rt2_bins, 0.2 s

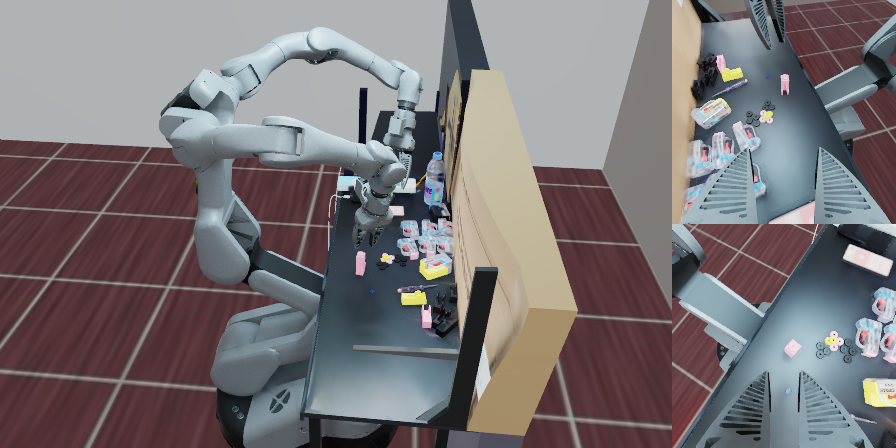R 441 -73 157, -16 28 -95, 86 51 0, 39. L 502 232 191, -16 -55 -82, -96 28 0, 85. Camera 511 -1551 1239, -9 82 -56, 99 10 0

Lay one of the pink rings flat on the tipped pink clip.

0 128 127 128 127 129 128 169 128 128 128 128 128 128 74
